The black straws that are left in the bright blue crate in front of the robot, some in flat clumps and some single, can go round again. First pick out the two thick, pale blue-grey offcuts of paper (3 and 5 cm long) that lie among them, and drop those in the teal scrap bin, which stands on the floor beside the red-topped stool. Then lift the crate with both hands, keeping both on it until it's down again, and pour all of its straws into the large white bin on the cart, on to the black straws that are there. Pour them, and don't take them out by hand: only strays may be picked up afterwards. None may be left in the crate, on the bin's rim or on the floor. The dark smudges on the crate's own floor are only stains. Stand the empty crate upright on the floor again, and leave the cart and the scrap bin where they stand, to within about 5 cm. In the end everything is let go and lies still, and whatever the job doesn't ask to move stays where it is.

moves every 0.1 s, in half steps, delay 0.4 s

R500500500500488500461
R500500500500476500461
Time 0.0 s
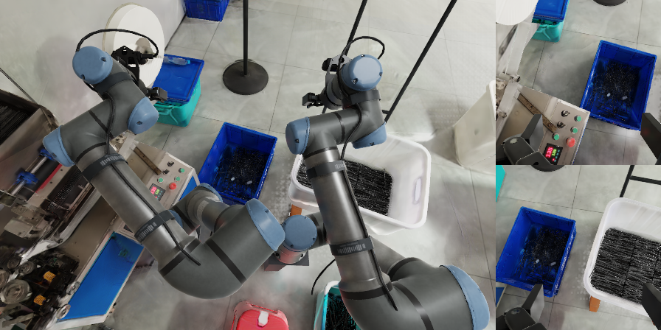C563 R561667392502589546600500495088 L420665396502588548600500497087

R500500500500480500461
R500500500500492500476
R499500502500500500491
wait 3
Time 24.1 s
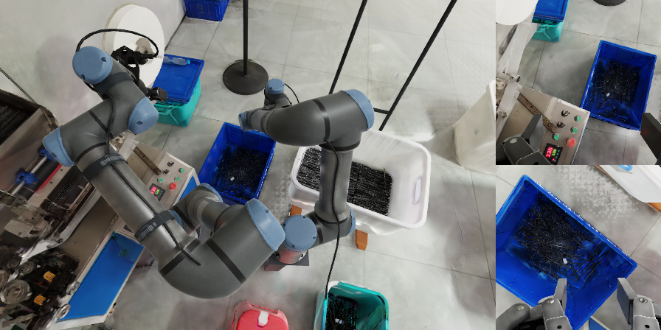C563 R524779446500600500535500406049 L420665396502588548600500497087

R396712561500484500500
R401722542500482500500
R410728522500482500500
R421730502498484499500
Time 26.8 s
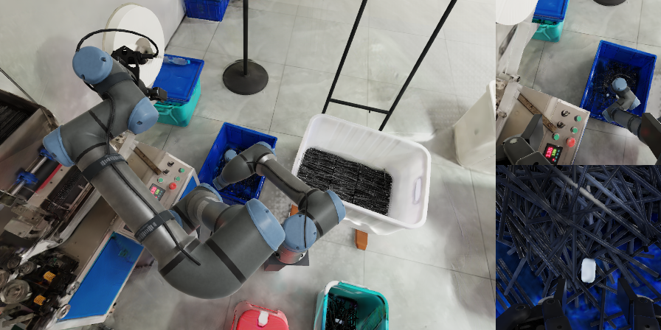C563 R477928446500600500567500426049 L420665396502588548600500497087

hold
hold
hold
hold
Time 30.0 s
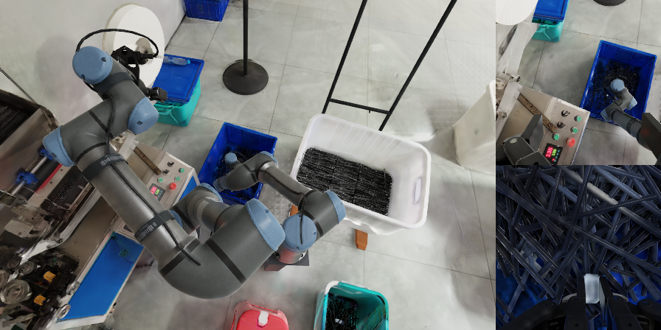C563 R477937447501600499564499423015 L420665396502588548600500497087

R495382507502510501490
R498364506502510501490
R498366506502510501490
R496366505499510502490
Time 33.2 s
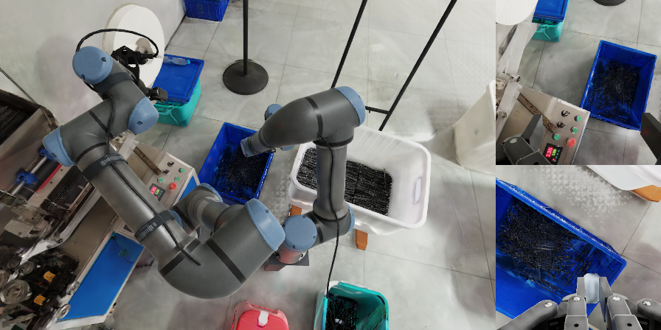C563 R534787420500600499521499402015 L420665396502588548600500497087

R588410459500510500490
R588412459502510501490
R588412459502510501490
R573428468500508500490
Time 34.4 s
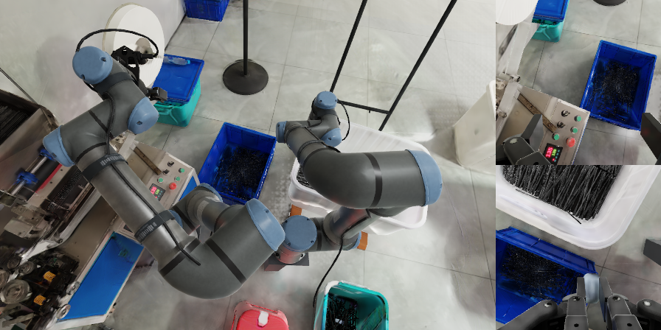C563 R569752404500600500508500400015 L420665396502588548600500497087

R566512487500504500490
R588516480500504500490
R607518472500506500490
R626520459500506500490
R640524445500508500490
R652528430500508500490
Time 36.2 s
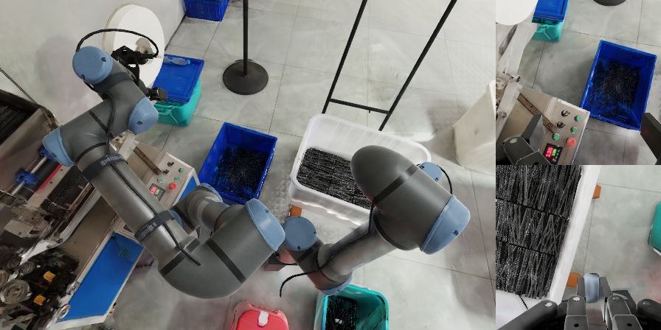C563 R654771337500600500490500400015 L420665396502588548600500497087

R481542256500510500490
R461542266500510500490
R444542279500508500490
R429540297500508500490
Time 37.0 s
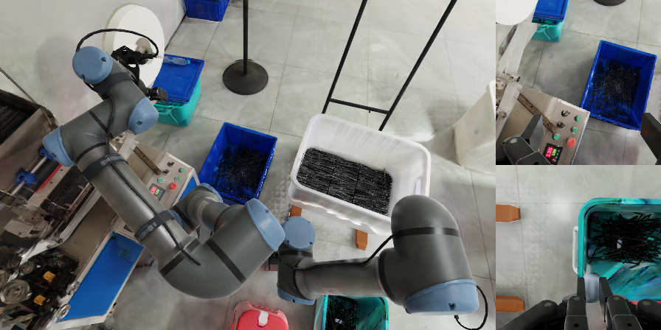C563 R655788245500600500477500403015 L420665396502588548600500497087

R424522403500504500490
R435518424500504500490
R453512446
R469508466
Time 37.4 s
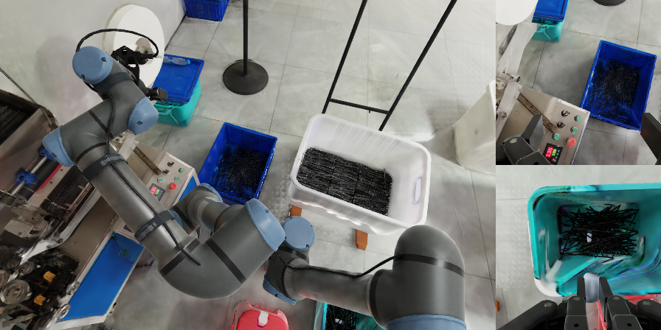C563 R641793221500600500473500404015 L420665396502588548600500497087

R488504485
R497502497
hold
hold
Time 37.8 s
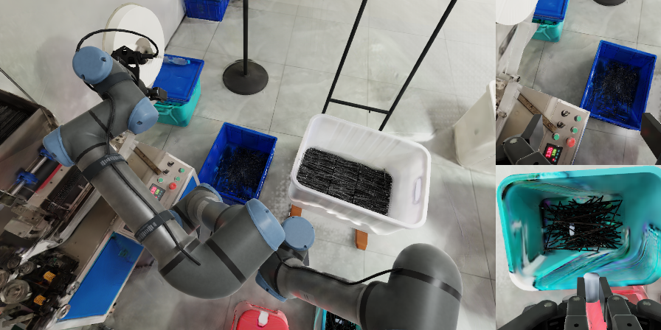C563 R629796207500600500471500404015 L420665396502588548600500497087

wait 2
R503512499
R508548494
R517598489
R519644488
R512672491
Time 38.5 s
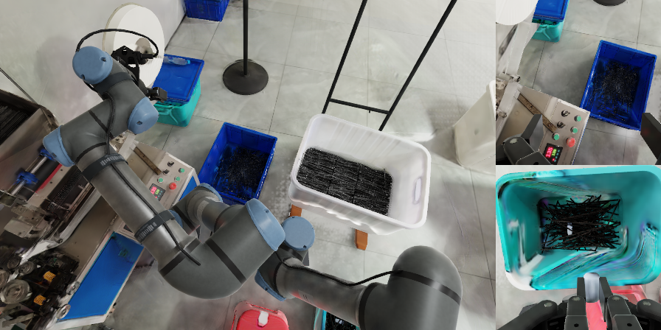C563 R629797207500600500471500404015 L420665396502588548600500497087

R500684500
R487676508
R482646510
R484594509
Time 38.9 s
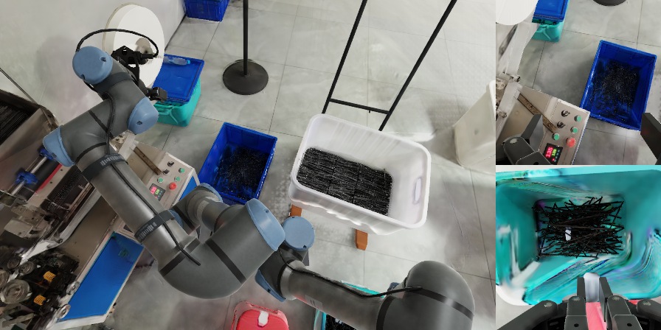C563 R632820205500600500471500404015 L420665396502588548600500497087

R492542504
R497510501
hold
hold
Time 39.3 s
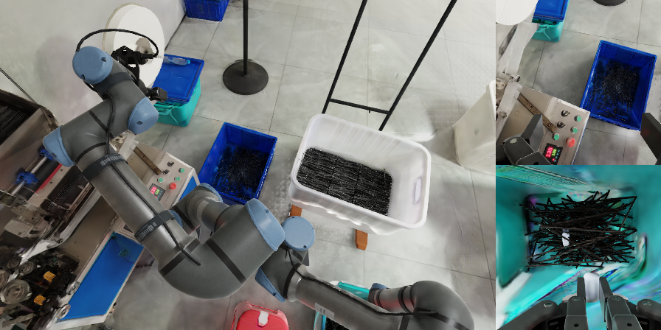C563 R629847206500600500471500404015 L420665396502588548600500497087

hold
R501488498501500498534
R503478499501500498534
R503480499501500498534
R503490499500500500525
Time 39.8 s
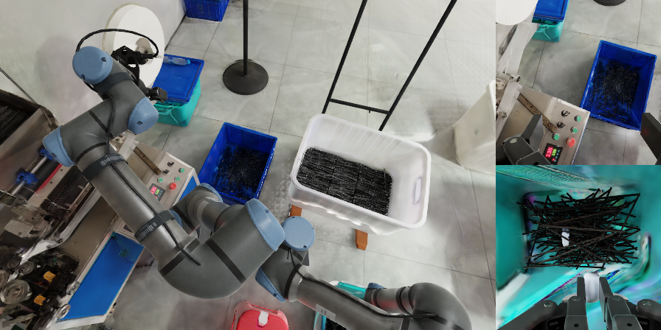C563 R629848207500600500471500404015 L420665396502588548600500497087

R500498500500500500513
hold
hold
R503496499
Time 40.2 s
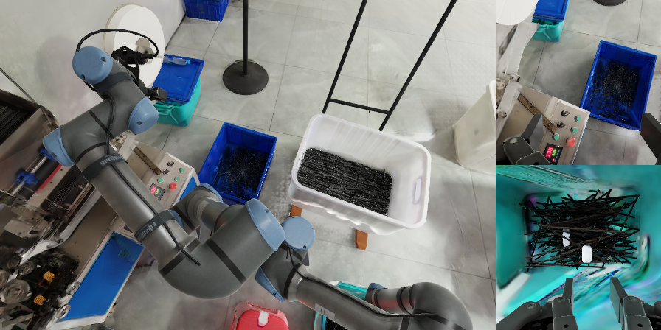C563 R629846207500600500471500404048 L420665396502588548600500497087

hold
hold
hold
hold
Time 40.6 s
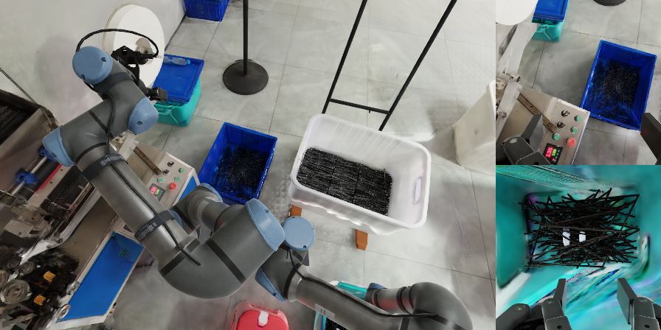C563 R629846207500600500471500404049 L420665396502588548600500497087

R505498504
R516494514500498500500
R536484530500494500500
R557474549500490500500
R576466569500486500500
R587458590500482500500
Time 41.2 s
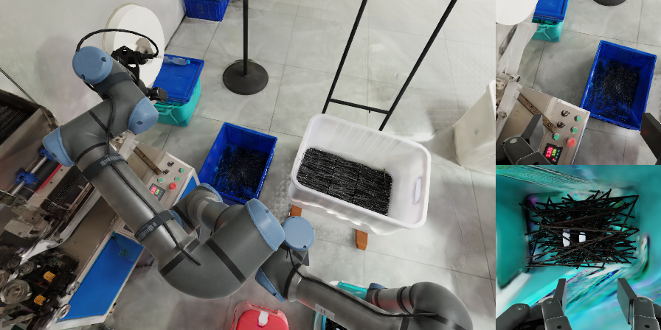C563 R630845207500600500471500404049 L420665396502588548600500497087

R596450612500480500500
R601442635500478500500
R602438656500474500500
R597432678500472500500
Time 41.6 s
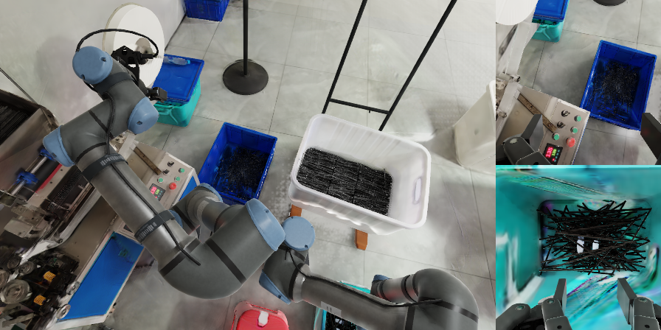C563 R642840219500600500479500402049 L420665396502588548600500497087

R589426700500470500500
R573422721500468500500
R555418737500466500500
R531416750500464500500
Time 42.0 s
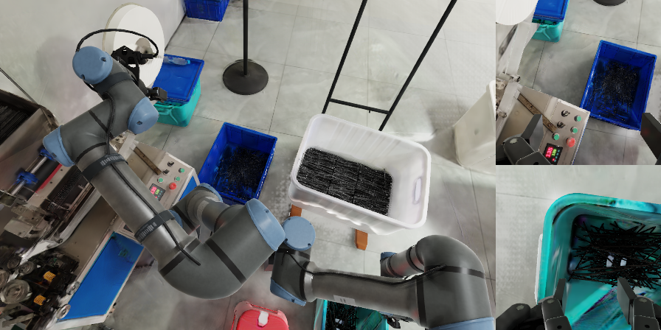C563 R660829246500600500495500400049 L420665396502588548600500497087

R506412761500464500500
R480412764500462500500
R450412764500462500500
R423412757500462500500
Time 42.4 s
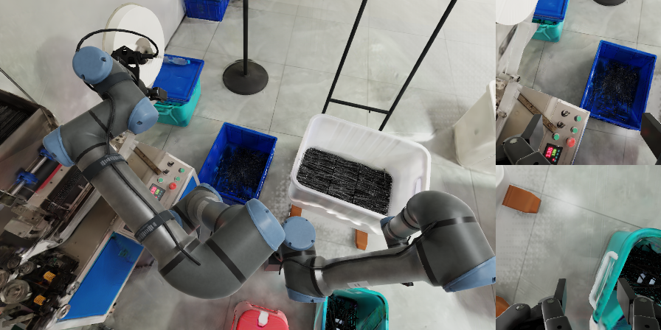C563 R671814288500600500516500401049 L420665396502588548600500497087

R395412747500462500500
R370414732500462500500
R348418712500462500500
R330420689500462500500
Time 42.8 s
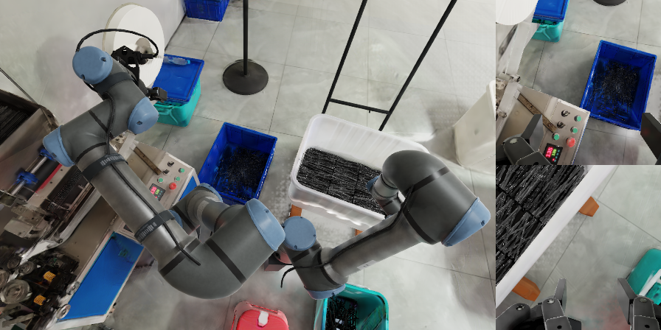C563 R664798336500600500539500408049 L420665396502588548600500497087

R317424665500462500500
R311428642500464500500
R307432617500466500500
R307436592500468500500
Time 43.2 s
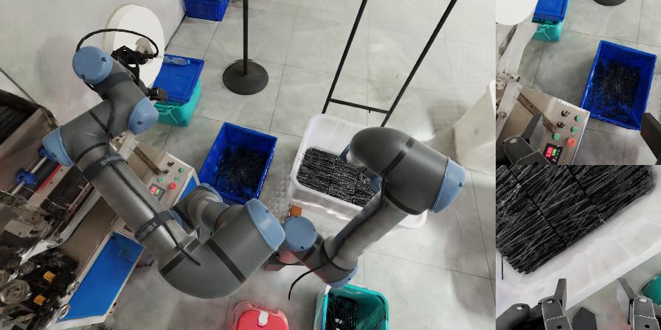C563 R638782376500600500560500420049 L420665396502588548600500497087

R313440568500468500500
R322446548500470500500
R334452531500472500500
R350458518500476500500
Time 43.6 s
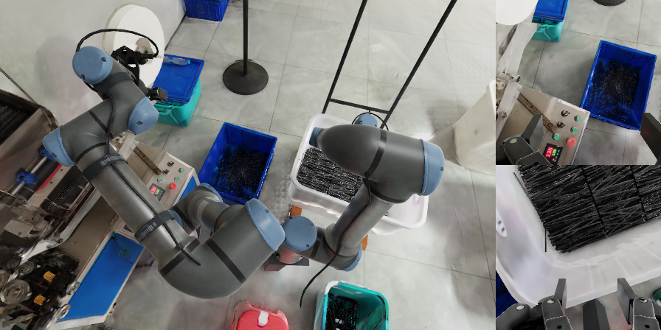C563 R607771397500600500574500433049 L420665396502588548600500497087

R366464506500478500500
R386468500500480500500
R404474496500482500500
R424480493500486500500
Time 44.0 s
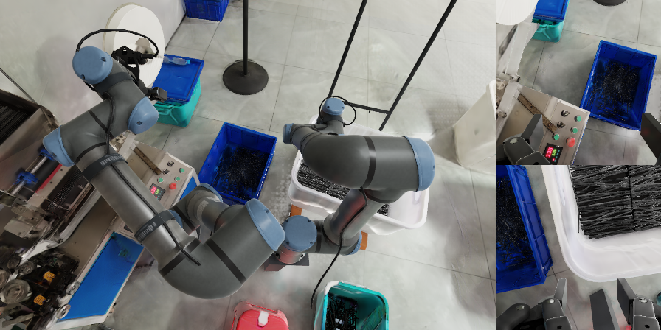C563 R572760406500600500587500450049 L420665396502588548600500497087

R446486492500490500500
R468492495
R486496497
R496500499
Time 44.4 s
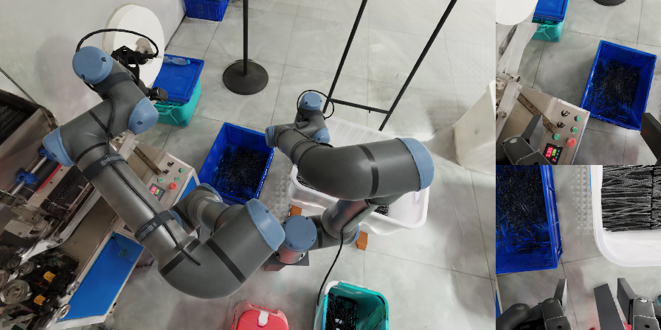C563 R553755406500600500592500460049 L420665396502588548600500497087

hold
hold
hold
R497506503
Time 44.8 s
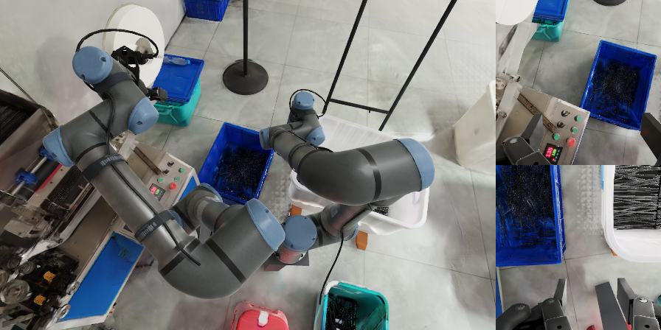C563 R549754405500600500593500462049 L420665396502588548600500497087

R489518513498500499500
R480536527496500501500
R468556542494500500500
R461578552491498501500
R451600557491498501500
R445622559489498500500
R439644553489500500500
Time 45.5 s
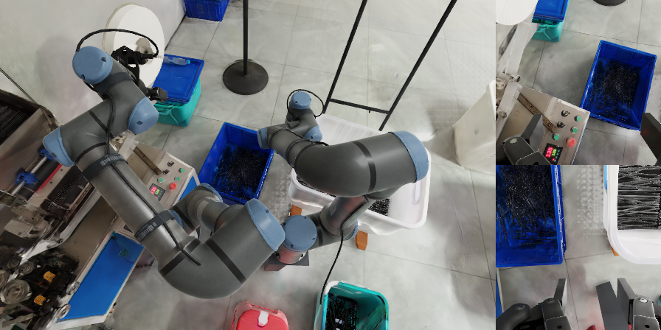C563 R546759409500600498593500462049 L420665396502588548600500497087

R437664546487498500500
R438684533487498500500
R442698520485498499500
R446708502485500499500
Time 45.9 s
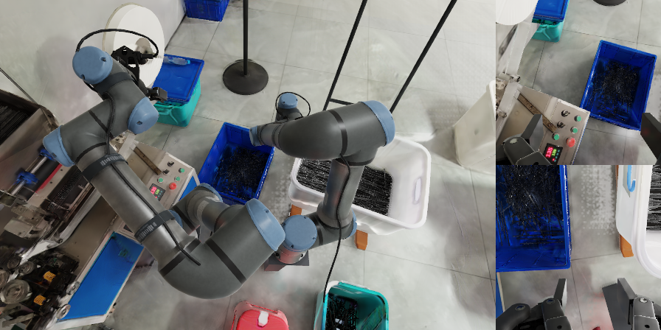C563 R538777418499600492593498463049 L420665396502588548600500497087

R453710484485500499500
R461710467488498498500
R470702453488498498500
R480690442488498498500
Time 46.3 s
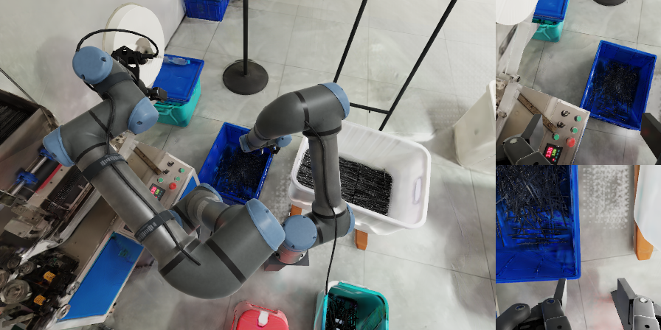C563 R526815423500599483593494465049 L420665396502588548600500497087

R488670437488500498500
R495648437491500497500
R497620442492500497500
R499588453
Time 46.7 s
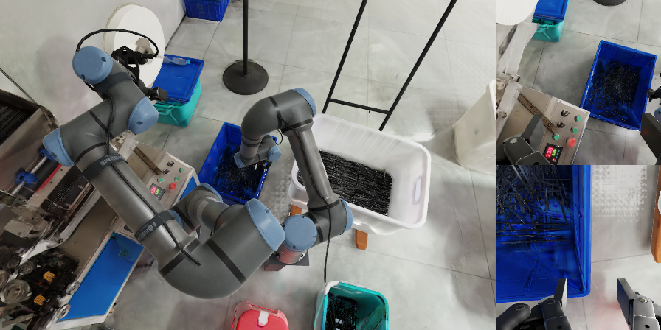C563 R520852416501597475594490466049 L420665396502588548600500497087

R502554471
R502524488
R501508498
hold
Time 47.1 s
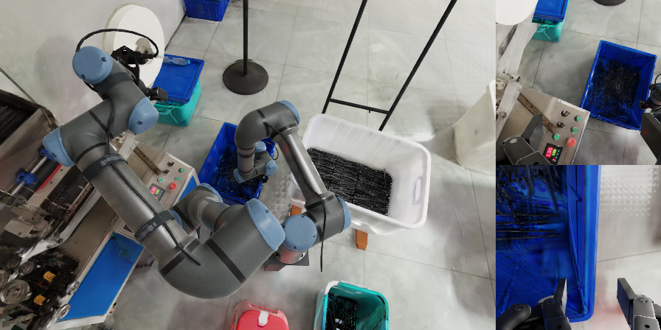C563 R519874406503596471593487467049 L420665396502588548600500497087

hold
hold
hold
L497506508498500499500
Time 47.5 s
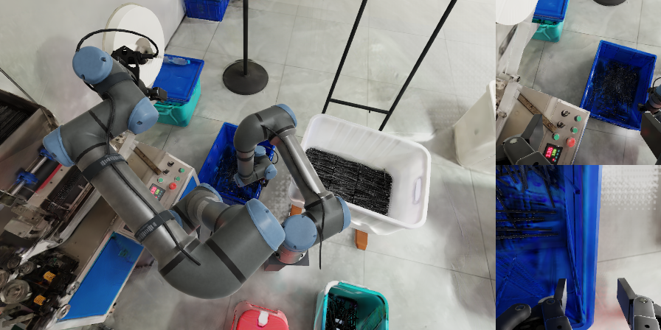C563 R520878404503595470593487467049 L420665397502588548600499497087

L491526526492502497500
L482556553484506497500
L481590580478510497500
L488624602471512498500
L502656615468514500500
L522684618465516503500
L541700612465516505500
L560708595466516507500
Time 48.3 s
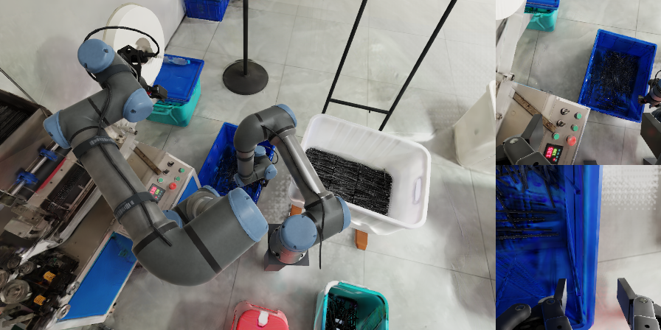C563 R520879404503595470593487467049 L417677407505592538600497493087

L569698575469516510500
L569678552475514510500
L558644533482512510500
L538590518489506507500
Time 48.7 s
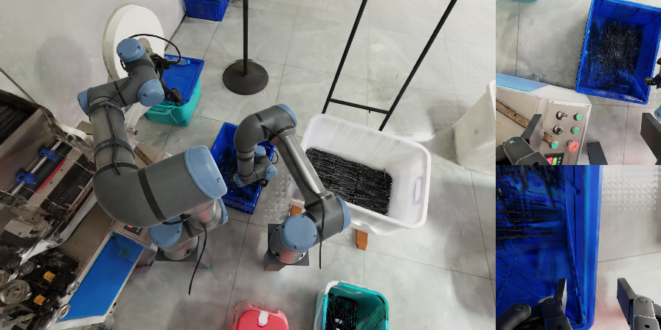C563 R520879404503595470593487467049 L422710427506598517599496484087

L520542505495504502500
L504510499
hold
hold
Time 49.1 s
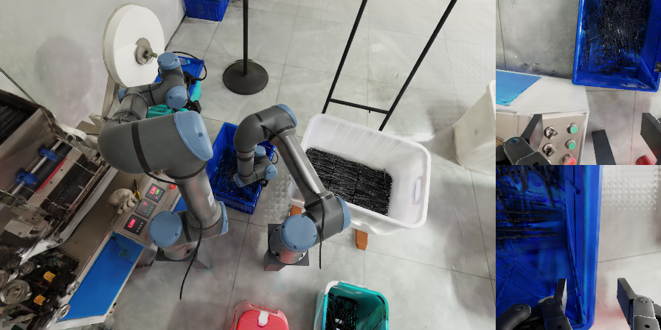C563 R520879404503595470593487467049 L433740437501600502597500476087

hold
hold
L500504506
L498512523
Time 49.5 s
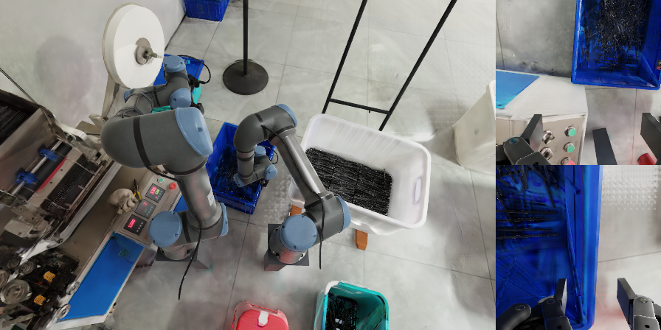C563 R520879404503595470593487467049 L434744437500600500597500475087

L496526547498500499500
L496544571
L496564592496502501500
L497584607
L499606618496504501500
L502630621496504499500
L506654623494504498500
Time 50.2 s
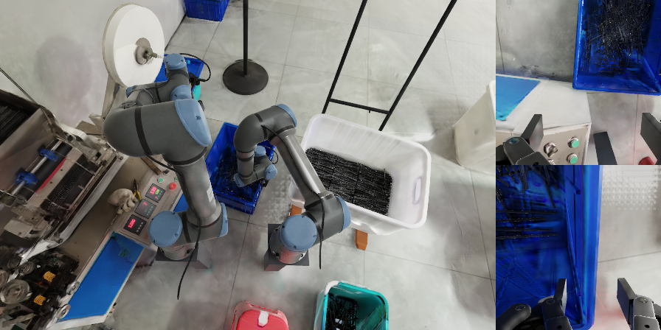C563 R520879404503595470593487467049 L434749446500600499597499475087

L510676616494504500500
L516694607494504500500
L521710592494504500500
L522722576494504498500
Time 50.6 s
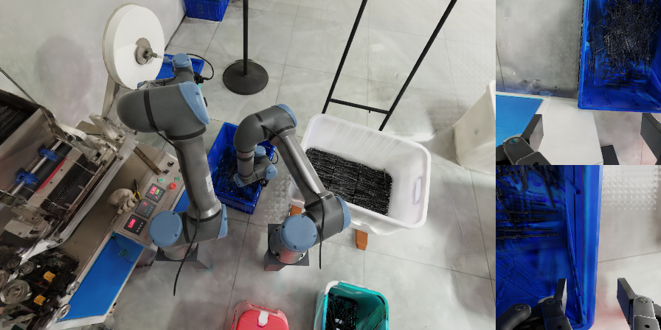C563 R520879404503595470593487467049 L433773470501600496596498473087

L529728557494504500500
L530728536494504500500
L532720518496504501500
L530708500496504499500
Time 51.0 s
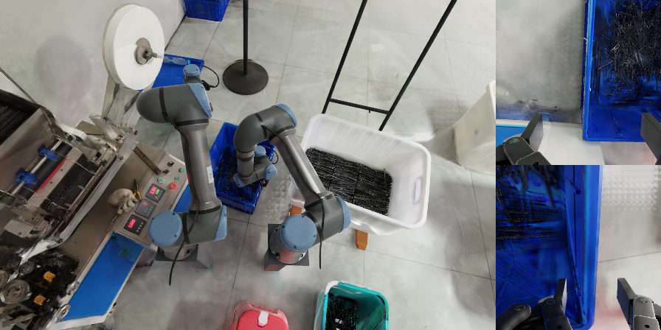C563 R520879404503595470593487467049 L437810488501600492595497470087

L529688489
L527662482496502501500
L522632478
L518600479496502501500
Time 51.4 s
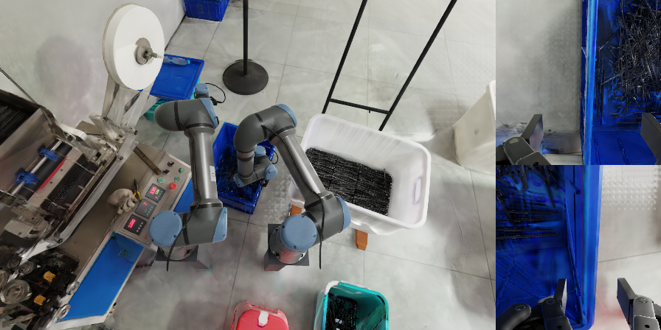C563 R520879404503595470593487467049 L441845493501599489595496468087

L510562484
L506528494
L503508497
L503502499
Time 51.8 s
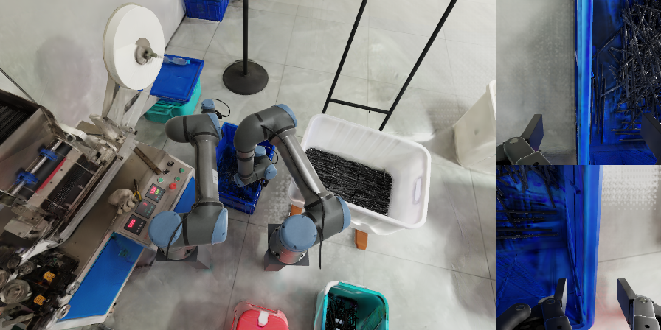C563 R520879404503595470593487467049 L446873490501599487594495467087

hold
hold
hold
R499510497498500499515 L501514498500500500475
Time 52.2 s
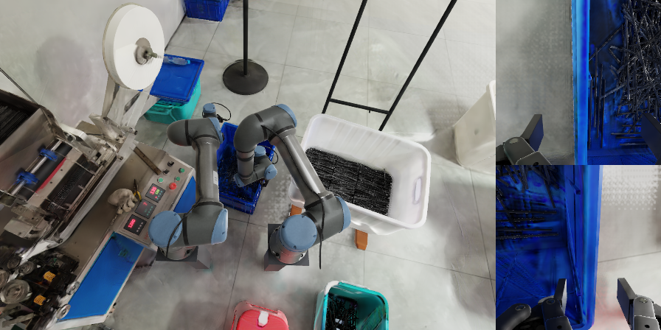C563 R520879404503595470593487467049 L447878488501599486594495467087

R499522497498500499515 L499526497500500500475
R498526499498500499514 L499530497500502500476
R498528499 L498528499500502500491
R498526499 L499528502
R501528498 L500528500
R500524500 L500526500
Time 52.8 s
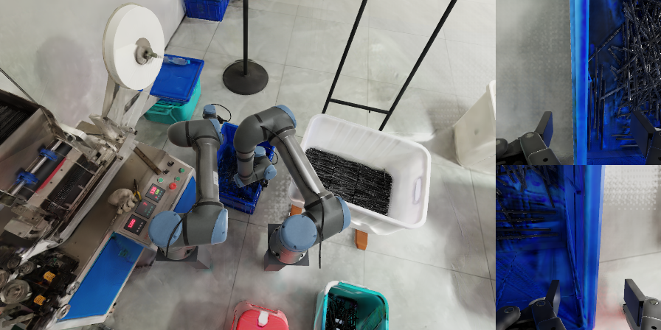C563 R520882404503595469593487467064 L447882488501599486594495467062

R500524500 L498522499
R500520500 L498520499
R500518500 L498518499
R499510502 L500512500
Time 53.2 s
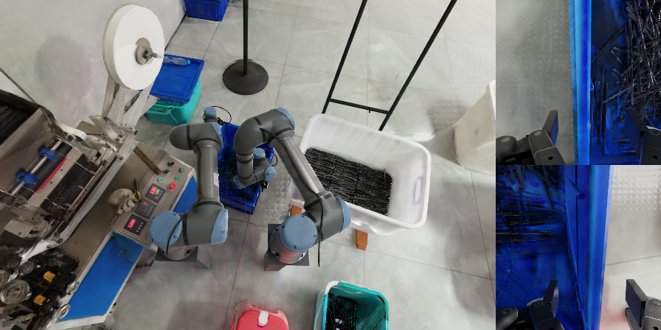C563 R519886404503595469593486467063 L447887488501599486594495466062

R500510500 L499510502
R500510500 L498510499
R500514500 L498514499
R499512502 L498512499
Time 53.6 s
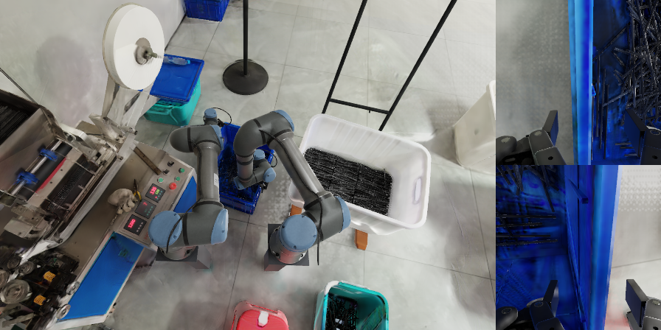C563 R520890404503595469593486467063 L447890488501599486594495466062

R500512500 L498512499
R501510498 L498510499
R500510500 L498510499
R500508500 L499508502
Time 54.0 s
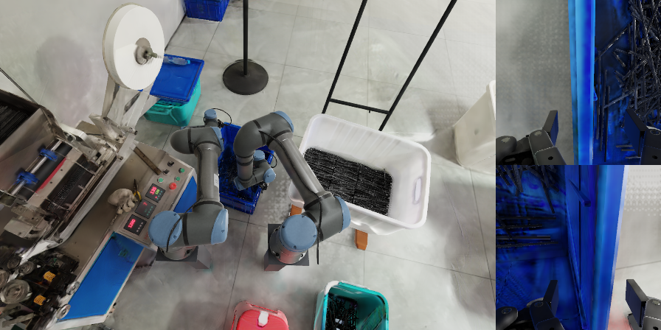C563 R519892404503595469593487467063 L447892488501599486594495466062

R500506500 L498508499
R500506500 L498506499
R499506502 L498506499
R500506500 L500506500
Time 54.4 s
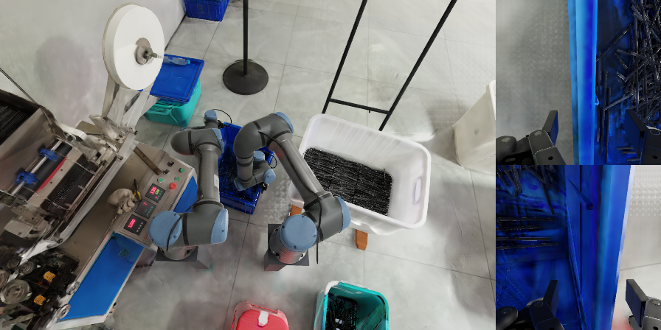C563 R519893404503595469593486467063 L447894488501599486594495466062

R501504498 L500504500
R500504500 L498504499
R500504500 L498504499
R500506500 L498506499
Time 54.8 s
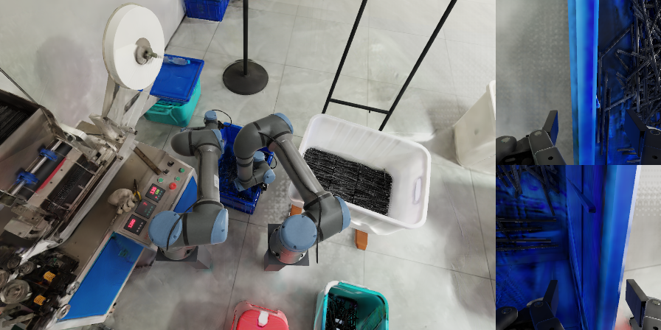C563 R519894404503595469593486467063 L447895488501599486594495466062

R501506498 L498506499
R500506500 L499506502
R500506500 L499506502
R499506502 L498506499
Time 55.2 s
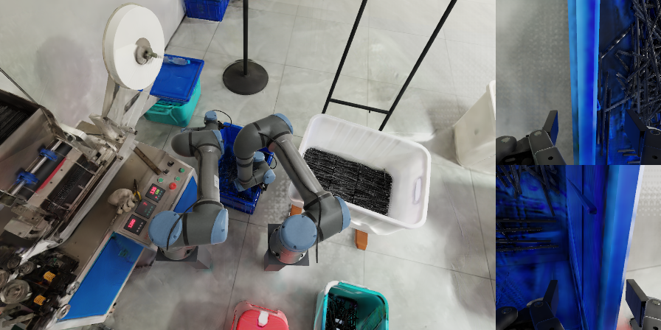C563 R519895404503595469593486467063 L447896488501599486594495466062

hold
hold
hold
hold
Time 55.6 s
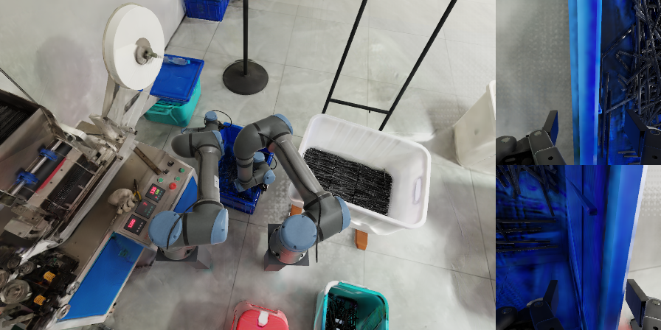C563 R520896403503595469593486467063 L447897488501599486594495466062

hold
R500500500500500500460 L500500500500500500460
R500500500500500500460 L499500502500498500460
R500500500500500500460 L499500502500498500460
R500500500500500500460 L500500500500500500460
R500500500500500500468 L500498500500500500468
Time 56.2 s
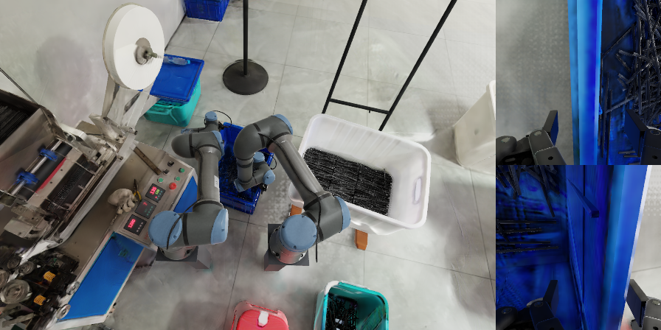C563 R519896404503595469593486467063 L447897488501599486594495466062

R500500500500500500478 L500498500500500500478
R500500500500500500489 L501496504502500501487
R501494498500500500489 L503496503501500498495
R500496500500500500489 L501496504503500499495
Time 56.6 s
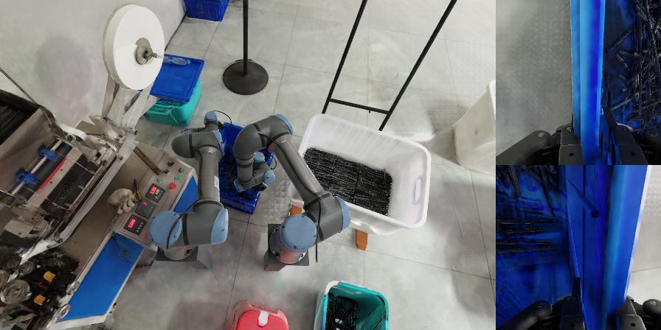C563 R519896404503595469593487467011 L447898487501599486594495466012

R502494501 L503496503501500498495
R499498502 L499496504
L501496504
hold
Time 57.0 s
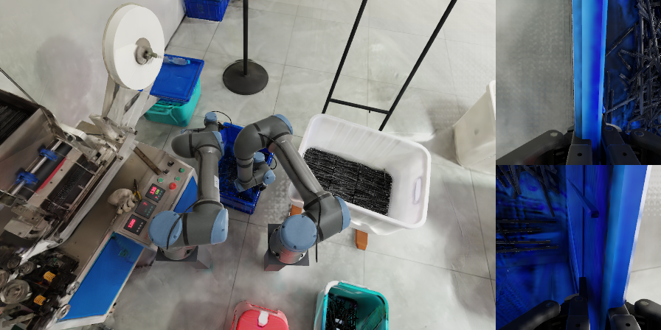C563 R520896403503595469593486467011 L447898487501599486594494467005

hold
hold
hold
hold
